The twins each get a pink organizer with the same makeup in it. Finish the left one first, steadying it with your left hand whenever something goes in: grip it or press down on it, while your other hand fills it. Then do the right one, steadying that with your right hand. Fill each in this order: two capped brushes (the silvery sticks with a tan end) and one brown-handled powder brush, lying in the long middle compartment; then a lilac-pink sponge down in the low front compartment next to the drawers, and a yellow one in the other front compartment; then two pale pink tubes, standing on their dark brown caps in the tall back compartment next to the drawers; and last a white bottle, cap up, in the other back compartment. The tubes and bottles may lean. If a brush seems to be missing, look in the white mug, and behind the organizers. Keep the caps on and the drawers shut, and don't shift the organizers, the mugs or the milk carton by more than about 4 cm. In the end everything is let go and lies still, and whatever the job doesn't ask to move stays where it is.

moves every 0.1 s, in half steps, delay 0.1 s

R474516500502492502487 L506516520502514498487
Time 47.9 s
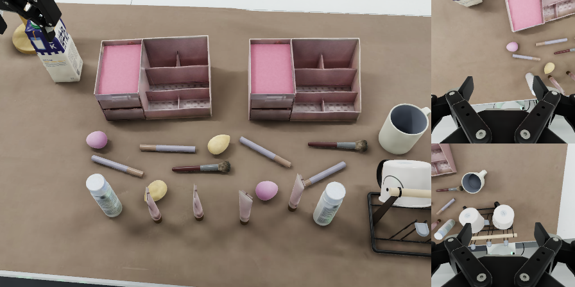C560 R626610367500600500598500482088e604576256 L413631382498600502597503478087e402576263

R448530503504484504487 L512534539504528496487
R450530502504484504488 L511532537504526496487
R436536500506480503487 L514538541503526494486
R425538493509478505487 L516538543503528494487
R415544490509474507488 L518538547503532492487
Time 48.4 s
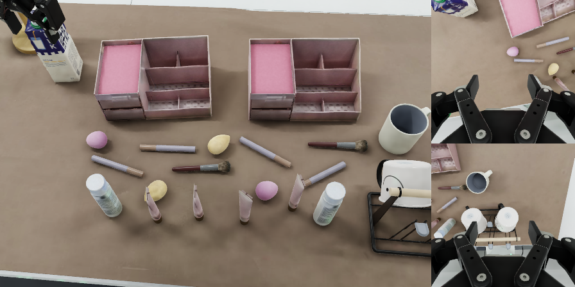C560 R620615369500600500599500490068e603576256 L414636387499600503594502466068e402577266

R430532484509480507500 L515528535503526492500
R430534482509478507486 L515528535503526492487
R426538485511476509486 L516526539505528491487
R417544487511474509488 L518530545505532490488
R432536486509480507500 L515522537505524491500
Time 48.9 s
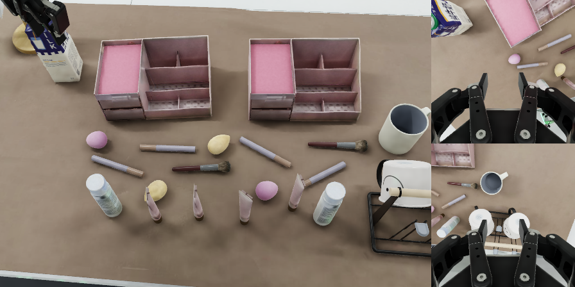C560 R607622370497600503600503503048e602575251 L416642394501600504587501450049e401577272

R430536484509480507487 L516526539503526490487
R425538487509476509487 L518526543505528490487
R417542487511474509488 L519530551505532490487
R434532486509480507500 L516520543505524491500
R432534486509480507500 L516522545503526492500
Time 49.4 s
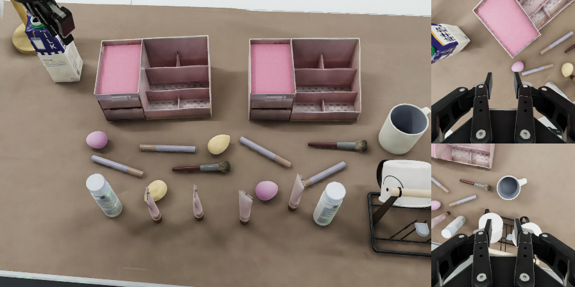C560 R594630370494600505598505517035e601575248 L418649400506600505577499437035e401578277

R427534487509478509500 L518522549505528491500
R417540487511474509500 L521526554505532490500
R435532488509480507500 L518520545503524490500
R434534486509478507500 L516522547503526490500
R430534486509478509500 L517522551505528491500
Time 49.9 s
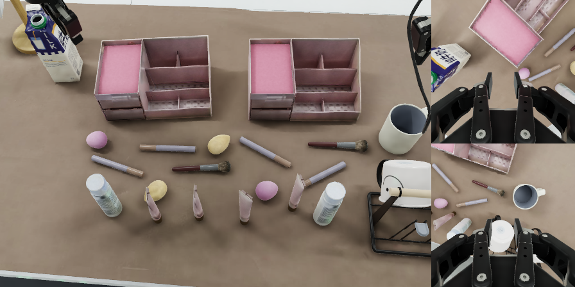C560 R581638371491599507595506530035e600575247 L420655406509599505566498425035e400579284

R421538487509474509500 L519526555507532489500
R437530488509480507500 L516518545505524491500
R433532488509480507500 L518522547505526491500
R429534490509478509500 L519522551505528491500
R419540491509474509500 L521526556505532490500
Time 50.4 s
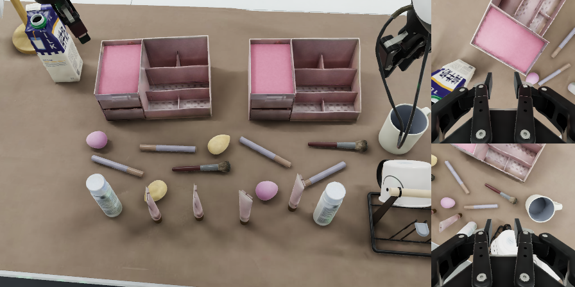C560 R569644371488599508590508542035e599575247 L422661413513599505553497415035e400582291

R437532492507480507500 L518520547505524491500
R433534496507480507500 L519522551505526491500
R428538500507478509500 L521524552505528490500
R418546503507474509500 L523526556505532490500
R434538502507480507500 L520520548505524490500
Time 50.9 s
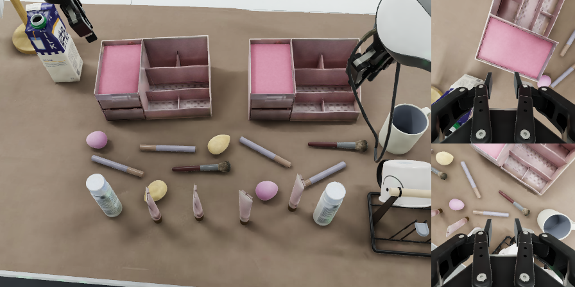C560 R557651370484598510583508554035e598575248 L424666419517599504537497407035e399585298

R432540504507480507500 L523522550505526490500
R428540502507478507500 L523524552505528490500
R418544503507476509500 L525526558505532490500
R434536502505480508500 L520518548505524490500
R432538502505480508500 L521520550505526490500
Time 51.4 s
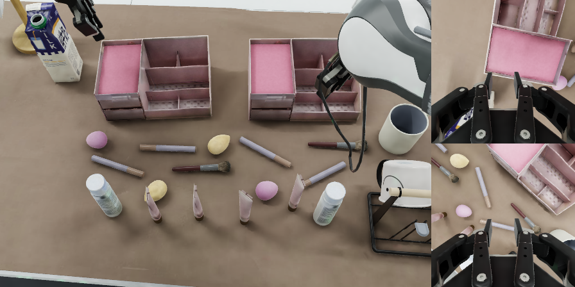C560 R544659371480597510575508566035e596576252 L426673426520598502521498402035e399590306

R428540504507478507500 L521522550505528490500
R418544503507476509500 L521524554505532490500
R434534502505482508500 L518518545503524490500
R432538502505480508500 L513508531501516492500
R426538505507478507500 L508498517499508492500
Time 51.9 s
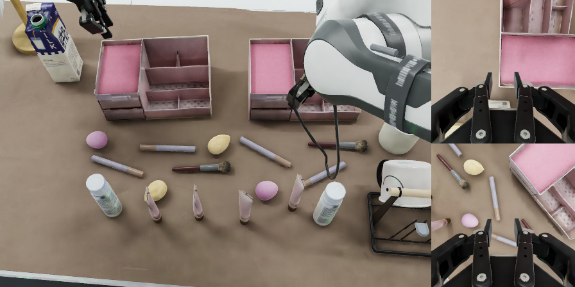C560 R532666371477597510566508575035e593577257 L429678434523597501506500400035e398595314

R416542506507474509500 L505490510499506494500
R432532504505480508500 L502486504499504494500
R428534506505480508500 L504486502499504494500
R423534511507478509500 L504490502500504496500
R411536512507476509500 L502496502
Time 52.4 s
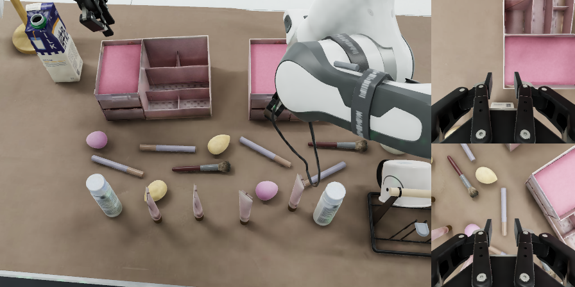C560 R520674371473596510555507583035e590578262 L429678435524597501504500400035e398597316

R427528511505482508500 L504502502
R425530513505480508500 L504504502
R419532515505478510500 L502504502
R409538514505474510500
R425530513505482510500
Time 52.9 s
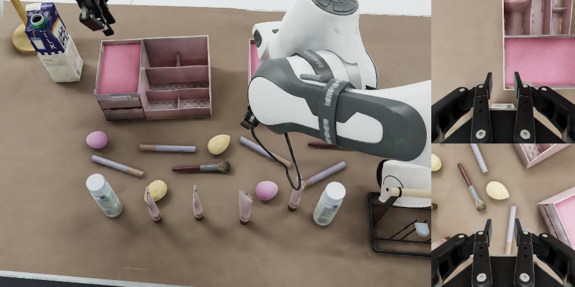C560 R508681371470595509543505590035e586581269 L429678435526597500503499400035e397598317

R421532513505480510500
R419534515505478510500
R409536514505476510500
R425528513505482508500
R421530513505480510500
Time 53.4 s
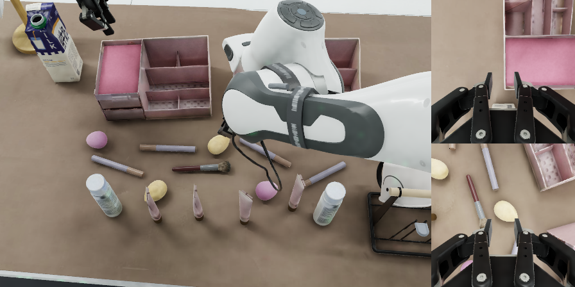C560 R495689371467594507530504595035e581585276 L429678436526597500503500400035e397598317

R419532515505478510500
R417534513505478510500
R425530515505482508500
R431526514505484508500
R439520515505486508500
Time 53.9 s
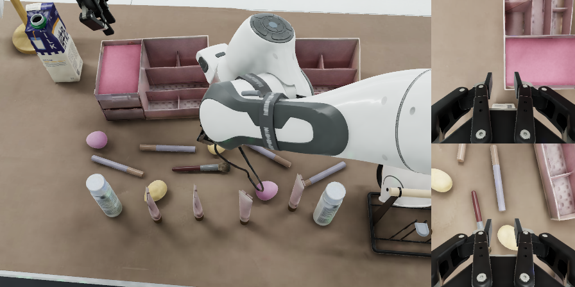C560 R484696372463593505519502598035e576590283 L429678436526597500503500400035e397598317

R447514515505486506500
R455510512505488506500
R461508512505490506500
R467508511504492504500
R469506511504492504500
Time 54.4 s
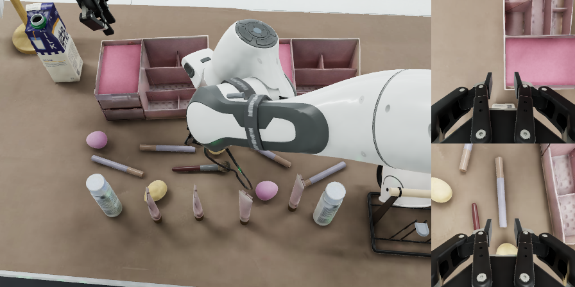C560 R477700372461592503512502599035e573594287 L429678436526597500503500400035e397598317

R469506511504492504500
R469506511504492504500
R473504510504494504500
R479502512504496504500
R483500512
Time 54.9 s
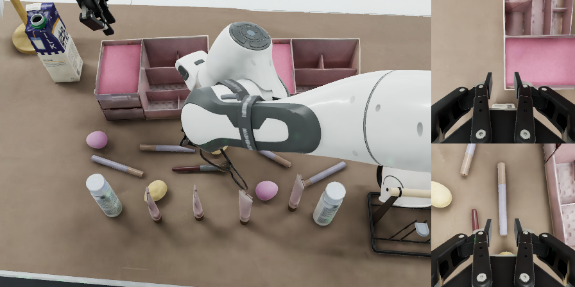C560 R474701372460592502509501600035e572596289 L429678436526597500503500400035e397598317

R485498509
R487498509
R487496507
R489498507
R492500505
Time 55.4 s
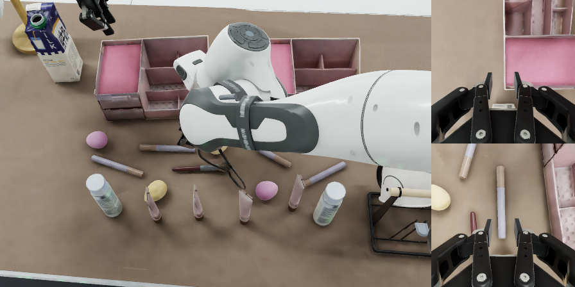C560 R472701373460591503508500600035e571596290 L429678435526597500503500400035e397598317

R498502504
hold
hold
hold
hold
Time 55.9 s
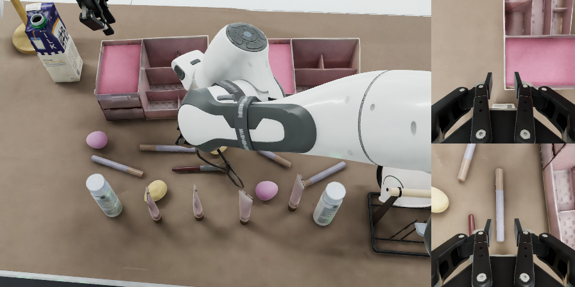C560 R472702374459591503508500600035e571597290 L429678435526597500503500400035e397598317

hold
R502524498 L498520496
R500550496 L496542496
R500564496 L496558496
R500570496 L498566502
R502554496 L499558508
R503534494 L501546512
R503518494 L501530514
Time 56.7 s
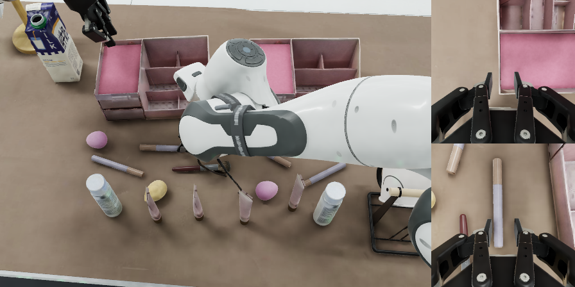C560 R471712374459591503508500600035e569601294 L429686433525597498503498400035e397598317

R503508494 L501520516
R503504494 L501512516
R503504494 L501512516
R503504494 L501512516
R505504493 L501512516
R505504493 L501510512
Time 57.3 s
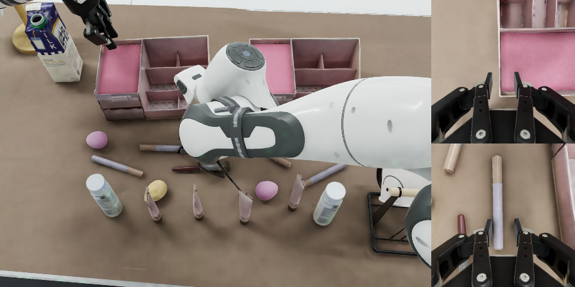C560 R471713374459591503508500600035e569602294 L429688434525597500503499400035e397598317

R505504493 L501508508
R504502496500498498464 L503504506502498498465
R504500496500498498464 L502500504500498498465
R504500498498500498466 L502498500500498498466
R506500497498500498482 L502498500500498498482
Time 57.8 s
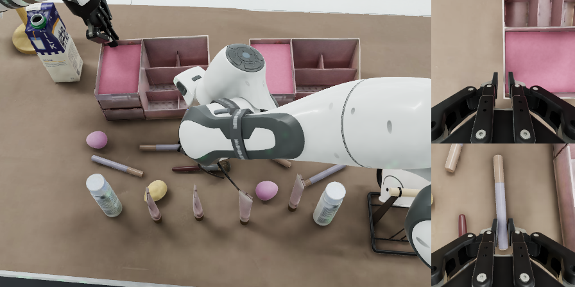C560 R471713374459591503507499600015e569602294 L429689435525597501503500400010e397599318

R506500497498500498488
R506500497498500498488
R506500497498500498488
R506500497
R506500497
R506500497
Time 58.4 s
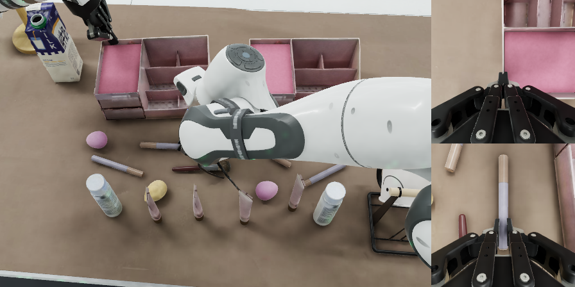C560 R471713373459591503507500600013e569602294 L429689435526597501503500400003e397599318

hold
R502482500
R500464500502500498490
R498434504507498493490
R495406509511496491490
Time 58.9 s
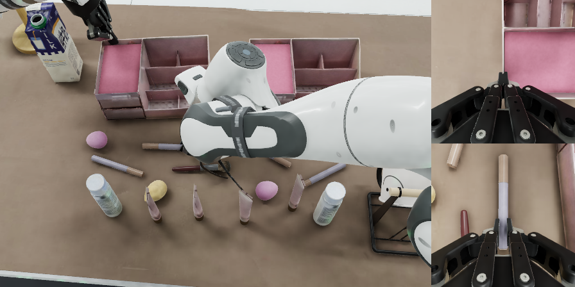C560 R473712373461592502505500600013e569600293 L429689435526597501504500400003e397599318

R491402509511498491490
R487394515513498491490
R486394521513498491490
R487394529515498489490
R484422524511500493490
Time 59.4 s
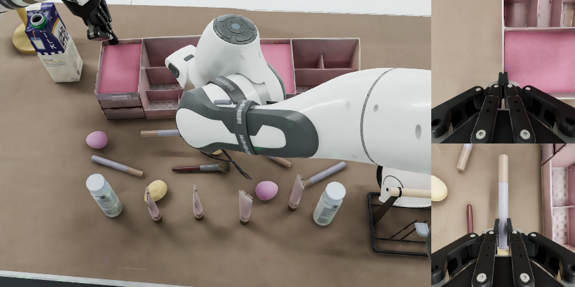C560 R474697375468595506501494600013e570596288 L429689435526597501504500400003e397599318

R483426534511500493490
R484426544511498493490
R483416554513496491490
R482414570513496491490
R479420580515496491490
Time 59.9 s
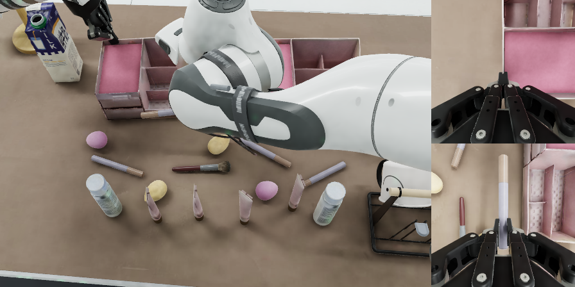C560 R476683381476596512497487599013e570595286 L429689435526597501503500400003e397599318

R476432589515496491490
R471450599515496491490
R467464605515494491490
R466470611515494491490
R463482586512494495490
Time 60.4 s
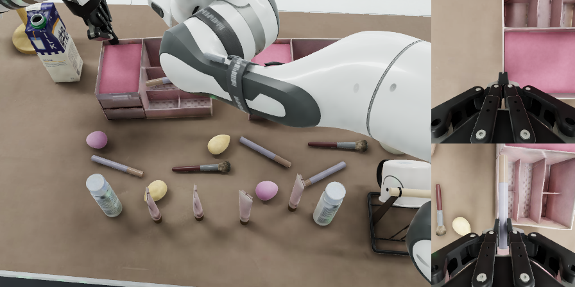C560 R479671395485597519494480598013e567600290 L429689435526596501504500400003e397599318

R464492588512492495490
R466498591513490493490
R471500601515490491490
R467528583516492495490
R463556562514492497490
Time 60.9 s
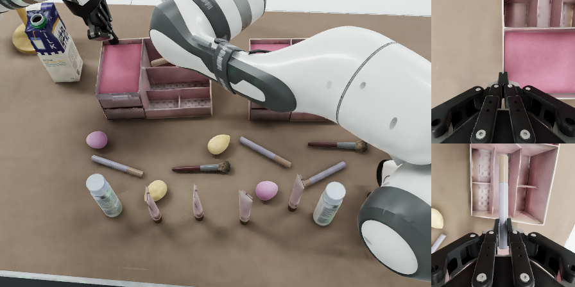C560 R480670409492597523489476596013e560613299 L429689435526596501504500400003e397599318

R463572539512492499490
R464556525510492501490
R465542517510494503490
R469530513508494503490
R473526508508496503490
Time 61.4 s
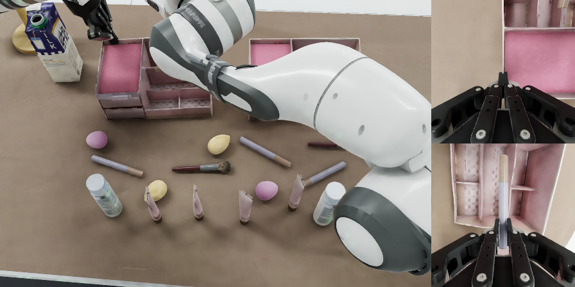C560 R479683415494596526487474596013e557623303 L429689435526596501504500400003e397599318

R474524506506496503490
R474522504506496503490
R474520504506496503490
R474518504507496505490
R474518504507496505490
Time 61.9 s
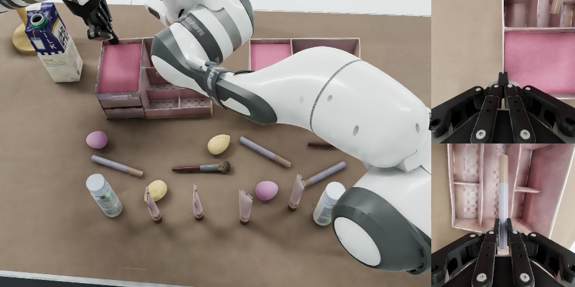C560 R479688415495596526486474595013e557624303 L429689435526596501504500400003e397599318

R474518504507496505490
R476512504506498503490
R476506504506498503490
R474502504507498505490
R474500504507498505490
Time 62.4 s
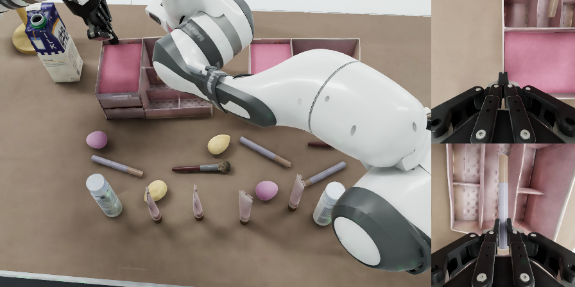C560 R479691415495596526486473595013e557624304 L429689435526597501504500400003e397599318

R474500504507498505490
R474498504507498505490
R478498502504498504490
R486500501
R492500501
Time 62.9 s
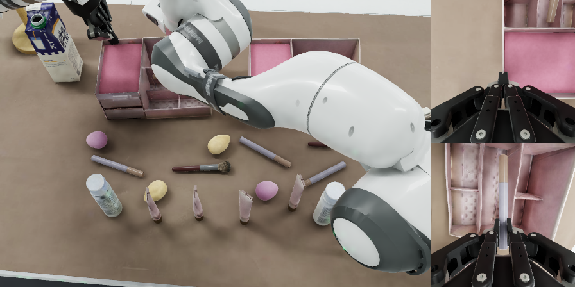C560 R476690416493596528485471595013e556624303 L429689435526597501504500400003e397599318

R496500504
hold
hold
hold
hold
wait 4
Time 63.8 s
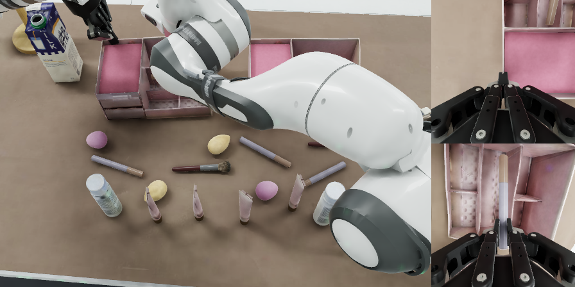C560 R476690416492596529485471594013e556624303 L429689435526597501504500400003e397599318

hold
hold
hold
R502500496
R502500496
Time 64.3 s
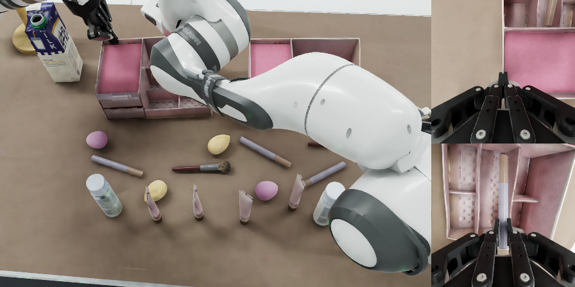C560 R476691417492595529485470594013e556625304 L429689435526597501504500400003e397599318

R502522498
R504546500
R502562500
R502572502
R502560502
R502544500
R504522500502500502514
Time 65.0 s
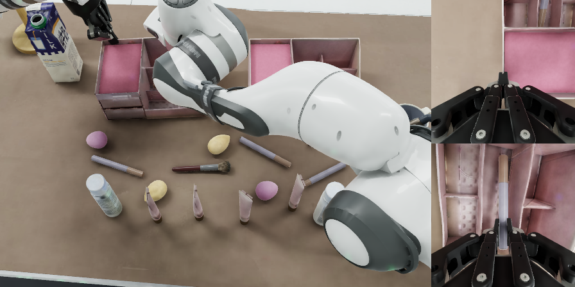C560 R475701417493596528485471595013e555629305 L429689435526597501504500400003e397599318

R504506498502500502508
R506500497502500502508
R506498497
R506498497
R508500495
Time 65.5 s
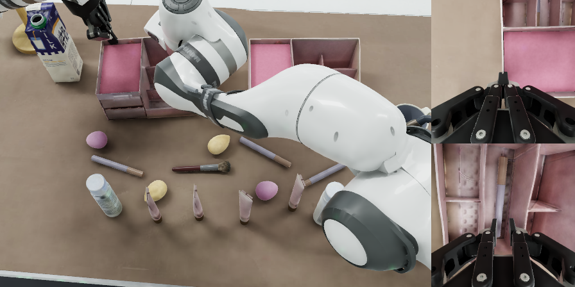C560 R475703417492596529485471594020e555630305 L429689435526597501504500400003e397599318

R509500493
R509500493
R509502493
R509504493
R505488490
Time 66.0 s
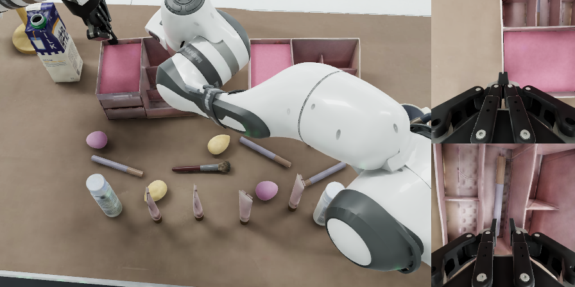C560 R476702417492595530485469594020e556627304 L429689435526597501504500400003e397599318

R501468488
R488434479498504500500
R479408470496508502500
R461418449492512503500
R442436435492514505500
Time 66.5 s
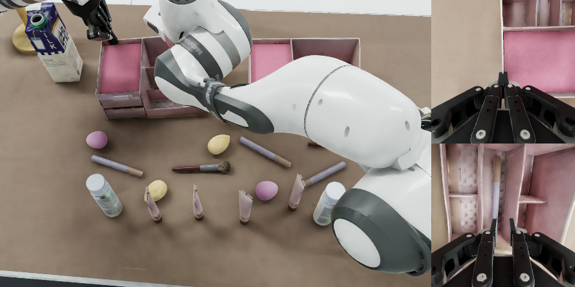C560 R475693415492595530488469594020e556623302 L429689435526597501504500400003e397599318

R429458428490514505500
R441482443492510505500
R439492447492510505500
R437494447491512507500
R431490442491514507500
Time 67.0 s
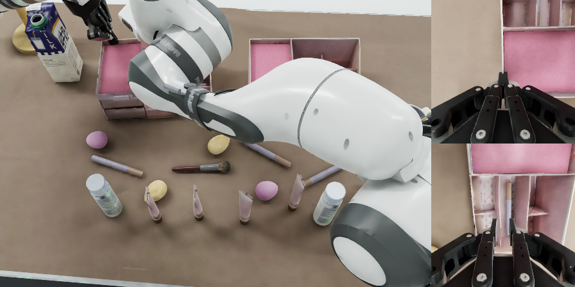C560 R465685404491595529497471596020e553619298 L429689435526597501504500400003e397599318

R422488435491514507508
R415488429491514507508
R413492427491514509507
R433498448491512507500
R433504450491512507500
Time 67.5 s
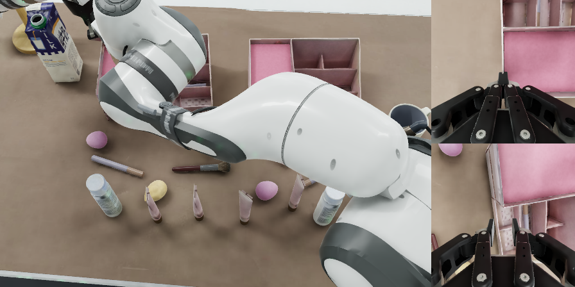C560 R453682392491596527507474596029e549619294 L429689435526597501504500400003e397599318

R431508450491512507500
R421510443491514509500
R429512452491510509500
R427520448491510509507
R425528446491512509507
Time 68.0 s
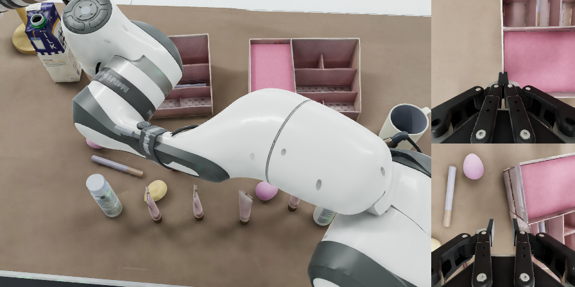C560 R444682382490596526515476596029e545621290 L429689435526597501504500400003e397599318

R420534439491514509507
R431530450491510507500
R433544452491510509500
R438554457491510509500
R440562457491512509500
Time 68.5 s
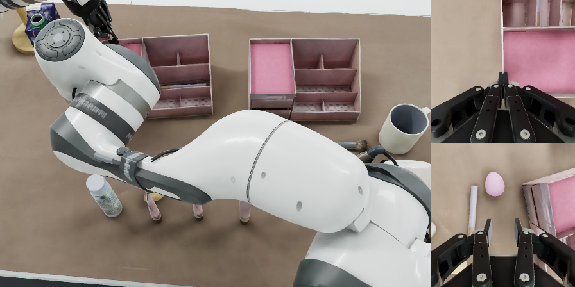C560 R434687373490596524523479595036e540626288 L429689435526597501504500400003e397599318

R443556465491510511500
R450554474493508511500
R460550483493506511500
R467546489493506509500
R473542490493506509500
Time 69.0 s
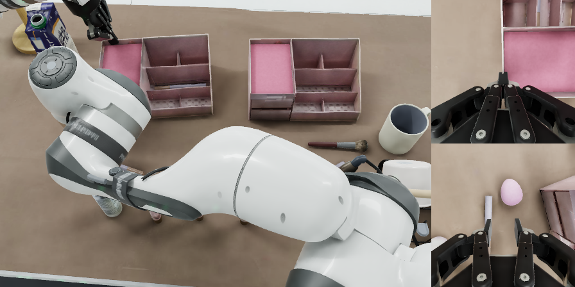C560 R429696368488597523530481594036e538630287 L429689435526597501504500400003e397599318

R475538490495504507500
R475534490495504507500
R477532488495502507500
R477530488495502507500
R479532486495502507500
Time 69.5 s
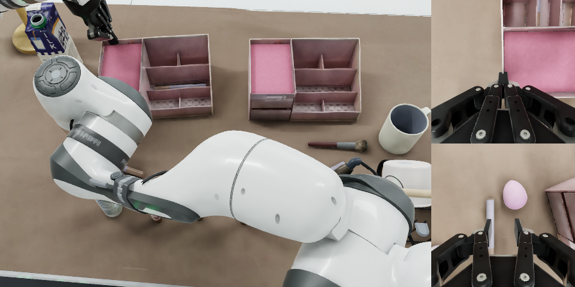C560 R428700368488597523533483593036e537632287 L429689435526597501504500400003e397599318

R479528486494502505500
R481522488494502505500
R481516488494500505500
R481514490494500505500
R481514490494500505500
